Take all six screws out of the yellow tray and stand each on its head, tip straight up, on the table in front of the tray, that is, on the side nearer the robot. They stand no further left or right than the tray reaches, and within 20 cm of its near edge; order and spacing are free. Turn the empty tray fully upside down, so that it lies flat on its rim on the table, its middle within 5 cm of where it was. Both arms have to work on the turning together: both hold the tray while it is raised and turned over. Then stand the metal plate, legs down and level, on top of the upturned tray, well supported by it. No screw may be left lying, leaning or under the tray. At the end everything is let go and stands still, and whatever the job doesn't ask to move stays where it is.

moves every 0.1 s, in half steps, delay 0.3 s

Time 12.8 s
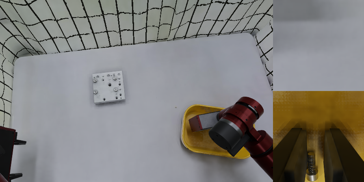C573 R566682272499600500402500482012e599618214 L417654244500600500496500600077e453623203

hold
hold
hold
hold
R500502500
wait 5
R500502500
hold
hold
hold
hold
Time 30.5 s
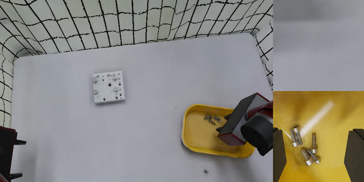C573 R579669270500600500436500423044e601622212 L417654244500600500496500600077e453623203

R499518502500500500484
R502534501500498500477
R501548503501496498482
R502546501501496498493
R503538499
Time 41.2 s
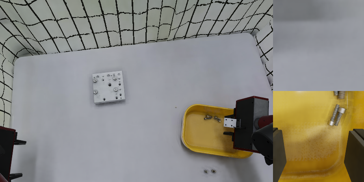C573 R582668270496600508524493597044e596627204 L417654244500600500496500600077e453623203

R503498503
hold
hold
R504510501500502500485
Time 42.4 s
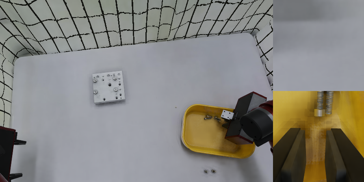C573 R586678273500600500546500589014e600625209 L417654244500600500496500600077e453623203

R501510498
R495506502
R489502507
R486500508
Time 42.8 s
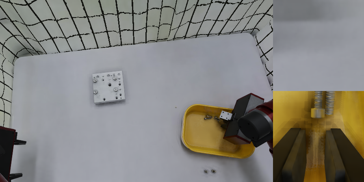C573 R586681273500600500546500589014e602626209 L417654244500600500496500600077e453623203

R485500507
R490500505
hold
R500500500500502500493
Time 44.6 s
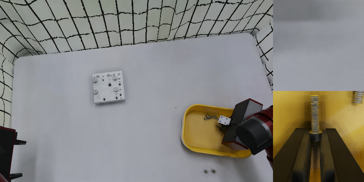C573 R585682269500600500547500588009e601628206 L417654244500600500496500600077e453623203

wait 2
R497500501
R492500504
R481498510
R474498514
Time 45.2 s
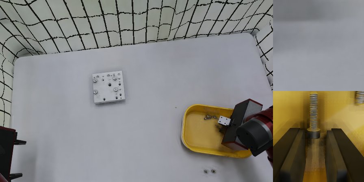C573 R585682269500600500547500588015e602629206 L417654244500600500496500600077e453623203

R471498515500498500500
R472500513
R479498509
R486498508
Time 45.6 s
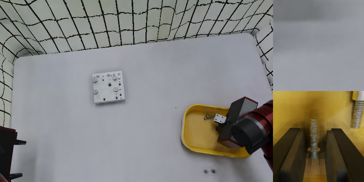C573 R581682271500600500547500588015e601626208 L417654244500600500496500600077e453623203

R492502504
R497504501
R500504500500498500485
R500502500500498500485
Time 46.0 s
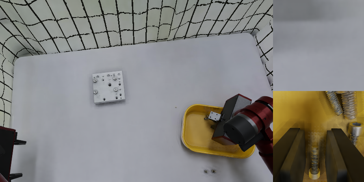C573 R577682273500600500547500588015e599624210 L417654244500600500496500600077e453623203

hold
hold
hold
hold
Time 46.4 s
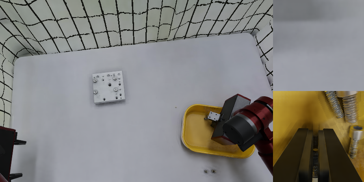C573 R577682273500600500546500589004e599624210 L417654244500600500496500600077e453623203

R500494500
R500486500
R501474498508486503497
R501468498513472505497
R503476492519454507497
R503480491525438507497
R505482487530432507497
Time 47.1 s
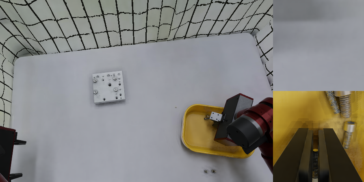C573 R577678273499600503539497592004e600625208 L417654244500600500496500600077e453623203

R507480488533430504497
R507478486539426499497
R506476483544424497497e562548442
R508474479548426492497
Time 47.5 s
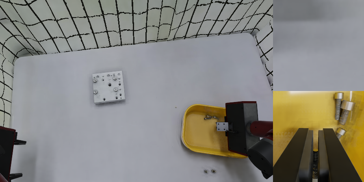C573 R577673271488597521493478597004e605634199 L417654244500600500496500600077e453623203

R510472478552428487497
R507470475556432480497
R504470472560436475497
R502470467560442465497e569516417
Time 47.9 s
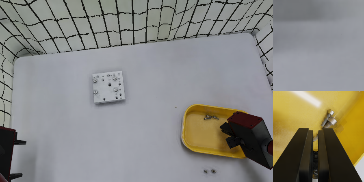C573 R577666268473586543442450564003e617643186 L417654244500600500496500600077e453623203

R502468465562450459497e564508419
R496470460560456452497
R496476458560462441500
R492478459557466434500
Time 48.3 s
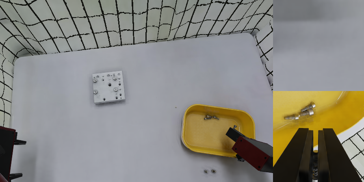C573 R578657263465568565413451505002e633648172 L417654244500600500496500600077e453623203

R492484459552472428500e520494452
R491490460547478424500e500496460
R491498460542484422497
R491504467537484418497
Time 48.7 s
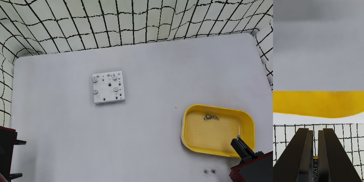C573 R577650254473546585407510465003e645647160 L417654244500600500496500600077e453623203

R492508469532486414497
R493512472528488412497e481502495
R495516475524490411497e479502492
R496524475520492411497
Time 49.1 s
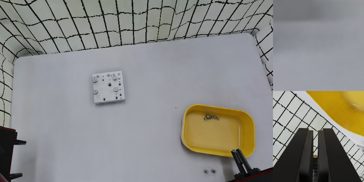C573 R576651247488533594438572467003e644647157 L417654244500600500496500600077e453623203

R495526479518492411497
R499528480514492409497
R499530480513494409497
R500534483511496408497
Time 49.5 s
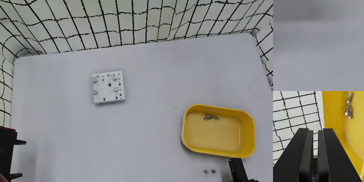C573 R576654243499522598493597478003e641647157 L417654244500600500496500600077e453623203

R499536485508496409497
R501536485508496409497
R502538484507498407497
R501538485505500410497e476500491
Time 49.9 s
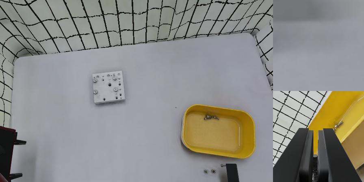C573 R576662238507510599566574488003e636648159 L417654244500600500496500600077e453623203

R500536487505500417497e476500491
R502528490503502441497
R500516494501500464497
R499506497500500483497
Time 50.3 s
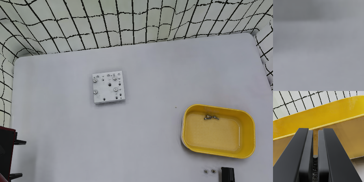C573 R577670235510499599598516490003e633648159 L417654244500600500496500600077e453623203

hold
hold
hold
R500504500
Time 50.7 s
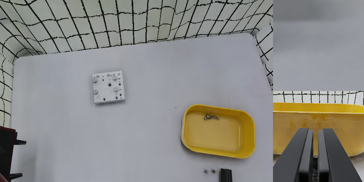C573 R577672234510497599599500490003e631648158 L417654244500600500496500600077e453623203

R498510499
R498514499
R499514502
R499510502
R500508500
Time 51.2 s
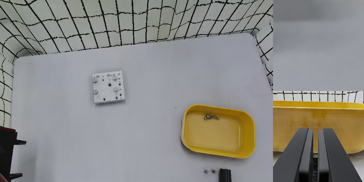C573 R577673234510497599599500490003e630648158 L417654244500600500496500600077e453623203

R500504500502500501514
R498502499502500501510
hold
hold
